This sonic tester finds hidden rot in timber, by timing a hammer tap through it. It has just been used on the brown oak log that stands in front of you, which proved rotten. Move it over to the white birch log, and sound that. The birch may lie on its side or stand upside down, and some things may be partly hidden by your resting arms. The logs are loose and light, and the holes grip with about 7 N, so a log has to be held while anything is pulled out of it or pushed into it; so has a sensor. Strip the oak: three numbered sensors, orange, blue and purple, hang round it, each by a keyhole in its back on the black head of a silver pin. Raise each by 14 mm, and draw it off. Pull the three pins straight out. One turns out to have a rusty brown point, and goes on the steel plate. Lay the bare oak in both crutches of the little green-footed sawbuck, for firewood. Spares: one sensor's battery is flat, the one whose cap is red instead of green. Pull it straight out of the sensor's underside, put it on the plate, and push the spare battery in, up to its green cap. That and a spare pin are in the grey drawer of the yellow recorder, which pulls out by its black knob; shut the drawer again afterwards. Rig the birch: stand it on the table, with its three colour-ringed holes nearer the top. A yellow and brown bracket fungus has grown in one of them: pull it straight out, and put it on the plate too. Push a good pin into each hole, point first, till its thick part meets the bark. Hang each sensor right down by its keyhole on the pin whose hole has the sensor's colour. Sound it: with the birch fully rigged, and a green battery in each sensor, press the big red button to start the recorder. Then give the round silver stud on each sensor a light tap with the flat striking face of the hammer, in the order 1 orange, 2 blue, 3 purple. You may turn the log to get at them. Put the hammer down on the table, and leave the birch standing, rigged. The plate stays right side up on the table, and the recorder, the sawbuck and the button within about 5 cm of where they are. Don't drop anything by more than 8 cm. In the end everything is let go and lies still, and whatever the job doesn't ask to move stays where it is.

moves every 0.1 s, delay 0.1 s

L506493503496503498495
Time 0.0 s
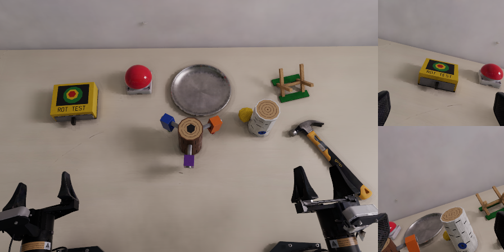C565 R574658300485498599590540515100 L421668295482514597597485520100

L512486506492506496495
L520476512487510494500
L525472517483512493500
L530469523481513493500
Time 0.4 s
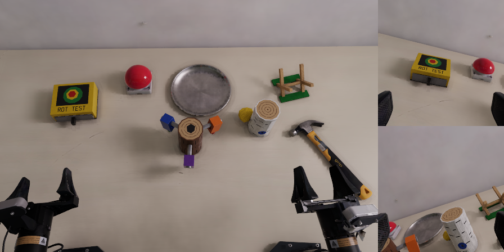C565 R574658300485498599590540515100 L426661298492527596597482513095

L533469527481512494500
L535475528482510495500
L534482527482508496500
L528487523485505498500
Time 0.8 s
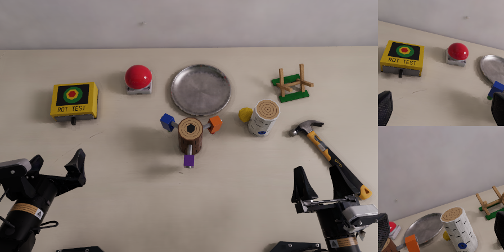C565 R574658300485498599590540515100 L437652307507546588597477504095

L529491523486505500500
L533495523486505500500
L535496524486505501500
L524497517490503501500
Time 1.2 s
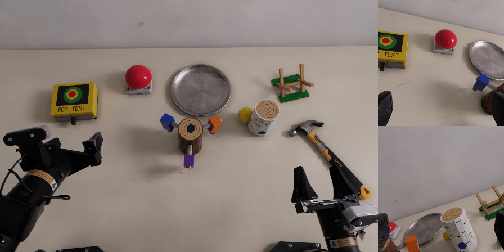C565 R574658300485498599590540515100 L447649314513560579597477501095

L526499515491503502500
L531502516490503502500
L538503519488504502500
L527503514491503502500
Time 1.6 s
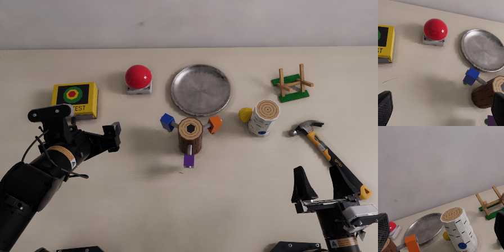C565 R574658300485498599590540515100 L457649320515568571598479500095

L528506512492502503500
L534507511491502503500
L541508513490502504500
L528507510493502503500
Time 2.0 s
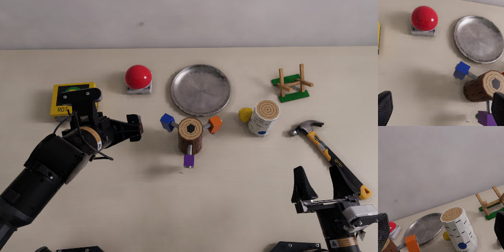C565 R574658300485498599590540515100 L466651324514575564598482499095

L528509507494502504500
L532511506493502504500
L540513507492502505500
L529511505494501504500
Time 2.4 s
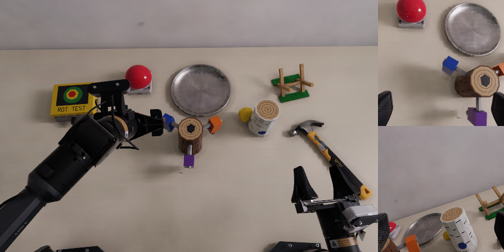C565 R574658300485498599590540515100 L478655327513581557599486497095

L528512503495501505500
L531515502495501506500
L537517502494501506500
L527514501496500505500
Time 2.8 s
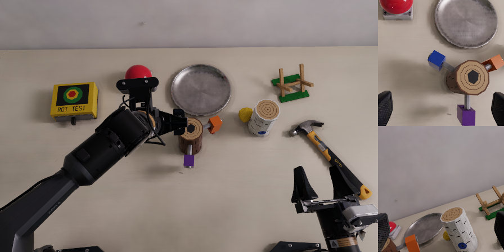C565 R574658300485498599590540515100 L489659328510585551600491496095

L526515499496500505500
L529517498496500505500
L531519497496501506500
L523515497497500505500
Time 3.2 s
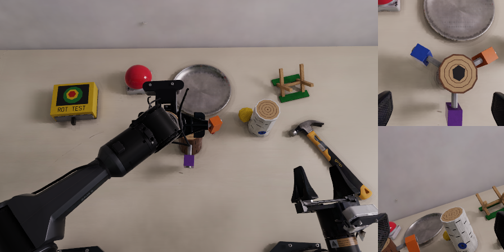C565 R574658300485498599590540515100 L499665328506588547600496495095

L516516500498500504500
L511515502
L510516503
L509512503
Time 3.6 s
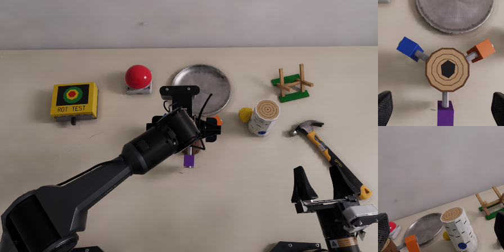C565 R574658300485498599590540515100 L502670328502590544600500495095

L507510504
L505509505
L504510505
L503511505
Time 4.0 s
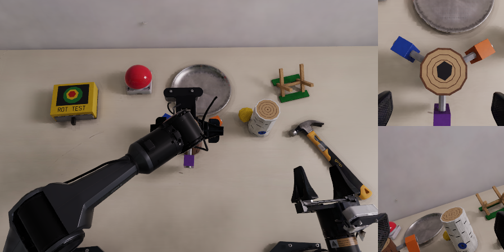C565 R574658300485498599590540515100 L504672329503589545600499495095

L502512505
L502509504
L501508504
L500507504
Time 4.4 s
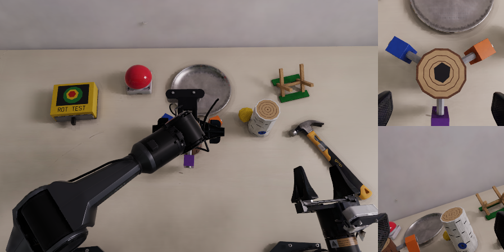C565 R574658300485498599590540515100 L505675330503589545600499495095

L500506503
L499505503
L499504503
L499504503
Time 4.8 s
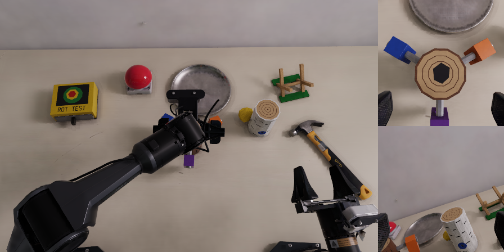C565 R574658300485498599590540515100 L505675330503589545600499494095

L499503503
L499503502
L499502501
hold
hold
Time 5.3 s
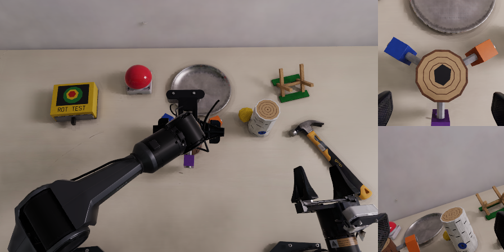C565 R574658300485498599590540515100 L505676330503589545600500495095

hold
hold
R499494503502500495460 L501507503
R498488507504500489460 L501514506500500501500
R492480511506498482469 L501522510
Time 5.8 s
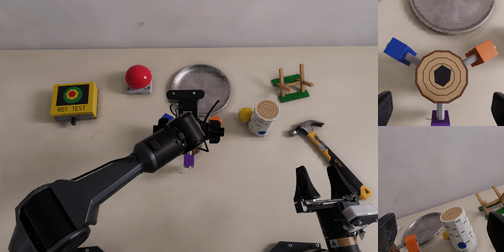C565 R574659301484499599592537515066 L505678331503589545600500495095

R487472513508496478488 L501527512
R479471514509492477500 L501528513
R475474514509490478500 L501529513
R469477513508488479500 L502524511
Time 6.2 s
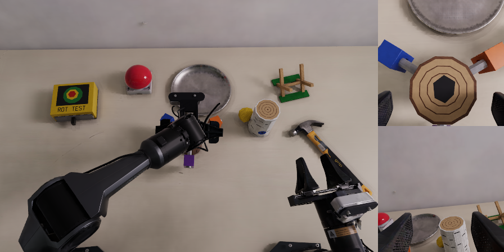C565 R569653306476498597596514524055 L505688335502589545600501495095

R466477513508486480500 L502519509
R463483511507484482500 L501511505
R462490509506483483500 L501504502
R461497506504481484500
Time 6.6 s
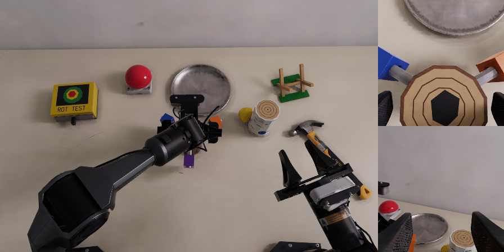C565 R557649309461500592592491539055 L505693337502589545600501495095

R459501504502479486500
R459506500500478487500 L501500500500501500460
R458510497498477488500 L501499500500501500460
R461514494497478489500 L500500500500501500470
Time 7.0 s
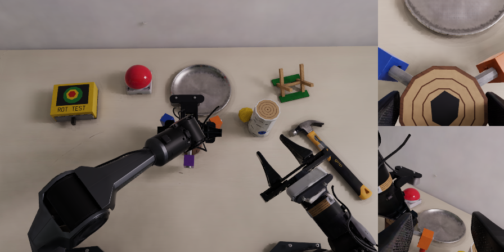C565 R544652310441508580577477559055 L505693337502589545600500495070

R464516493496478490500 L500500500500500500481
R466518490495478490500 L500500500500500500481
R467520487494478491500 L500500500500500500481
R470521487493478492500 L500497500
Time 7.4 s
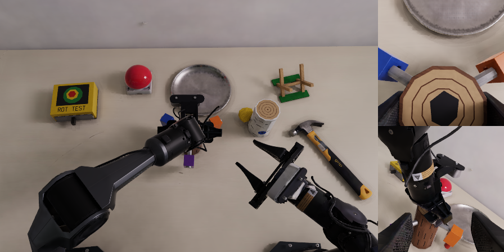C565 R534659307426521564558472577055 L505693337502589545600500495070

R471522488492479492500 L500494500
R470523497492478493500 L494485495499502500490
R469524506492478494500 L488477490499504501490
R472524510493480496500 L477476482499508501490
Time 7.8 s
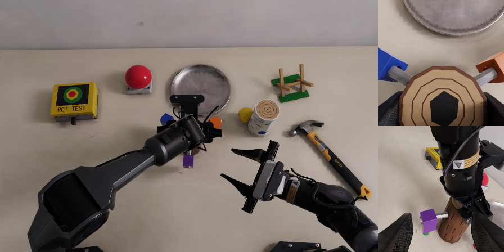C565 R524668305416535542535477591055 L504693336502590544600501492070

R476523509494482498500 L471474476500510499490
R478522508494484499500 L470473476501511498490
R479523507494484500500 L474474477503511495490
R481525506494485501500 L477476477504512494490
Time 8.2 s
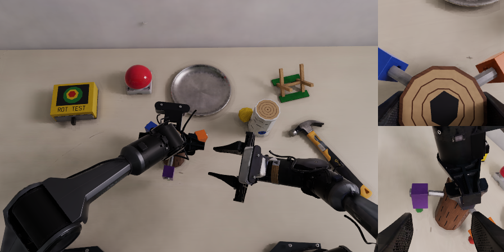C565 R517678309411541522518486597055 L491690326502592538598505482070

R482526504495485501500 L478479476504512494490
R487517502497489501500 L487481485504509495490
R488519500496489502500 L488484485505508495490
R487523499495488503500 L485486482505508494490
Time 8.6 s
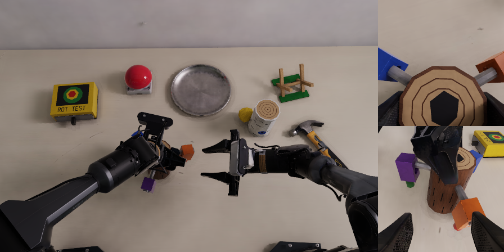C565 R513687310409542508505492600055 L482689318507593537596504471070

R486528499494487503500 L480488477505509494490
R489520499496490502500 L487488485505507495490
R485517497497492503500 L490492486505507495490
R482515496497493503500 L491495487506507494490
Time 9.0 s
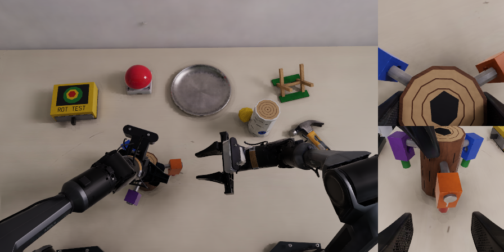C565 R509695310409541496495499600055 L474690309511593536593504464070

R484511497498494503500 L494494490506506494490
R482506499499497503500 L500497497505503494490
R481502499 L506497503505501494490
R483500500 L509495507505501494490
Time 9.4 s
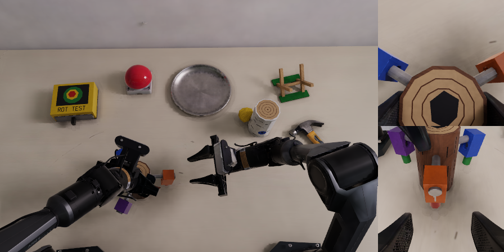C565 R503700308409539490490501599055 L471692305514592537591503459070

R487499501 L509498506504500495490
R491500502 L508501505503500496490
R494500502 L507500504503500496490
R497500503 L506500504502500497490
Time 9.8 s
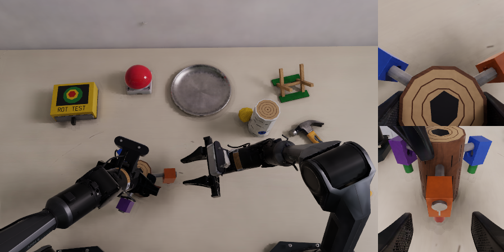C565 R500699307408538489489501599055 L471693306516591539591502459070

R498500503 L506500503502500497490
R499501503 L505500503
R499501503 L505500503501500498526
R499501503 L505499502501500498526
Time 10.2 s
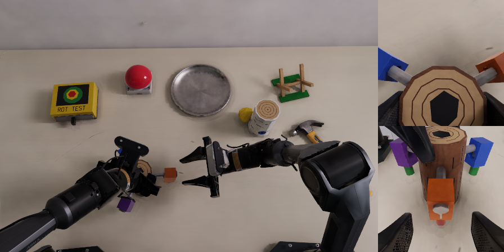C565 R500699307408538490489501599055 L472693306517590540591501459073

R499501502 L504500501500500499518
hold
hold
hold
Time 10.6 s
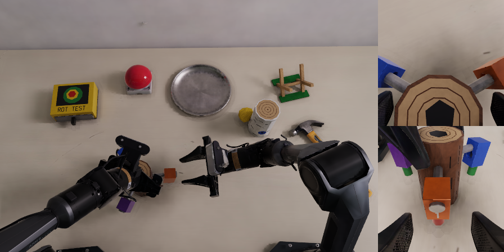C565 R499700308408538490490501599055 L473693307518589541591500459094

hold
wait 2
L499499500
L499498500
L498498501495499504500
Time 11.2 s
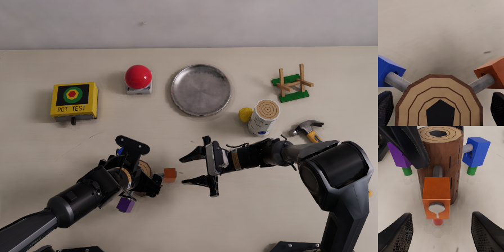C565 R499700308408538490490501599055 L473692307518590541591501459094

L497499502490498507500
L496501501485499509500
L495503500482499511500
L496502496479500510500
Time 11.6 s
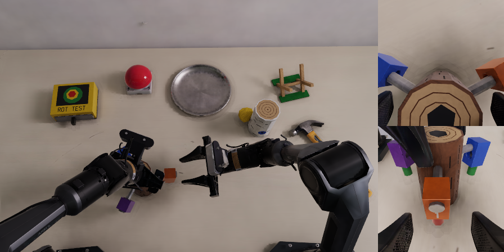C565 R499700308408538490490501599055 L473692308509596528592503460094

L497501494478501509500
L498500493480501507500
L499499492483502505500
L499499494489507503500
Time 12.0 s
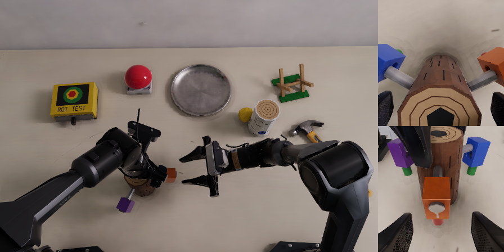C565 R499700308408538490490501599055 L473692307501600507591502459094

L498500496494512501500
L498500498498530501500
L498500499499544501500
L499500499500556501500
